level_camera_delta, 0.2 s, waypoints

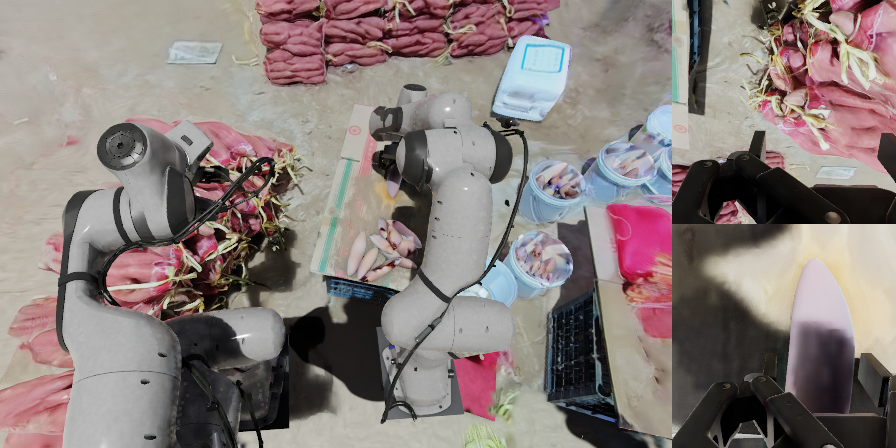R 211 1119 789, -6 96 -26, -98 0 22, 67. L -307 710 493, -4 89 45, -100 -2 -6, 89. Camera 1138, 0 88 47, 100 0 0

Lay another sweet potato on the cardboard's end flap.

R508423503496514503501
